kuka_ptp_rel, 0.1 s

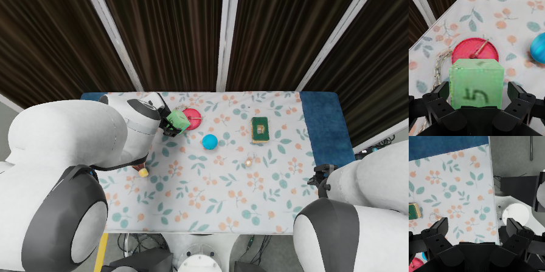R joints 0 -42 1 -155 1 113 45, 324 -243 310, -1 1 -100, -100 0 1, 85. L joints -9 27 6 -124 -77 154 71, 602 193 66, 34 -42 -84, -77 -64 1, 85. Camera 231 -10 864, 38 8 -92, 15 -99 -3

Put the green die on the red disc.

L: PTP_REL {A1 -0.01, A2 0.31, A3 -0.12, A4 0.22, A5 -0.21, A6 0.11, A7 0.13}
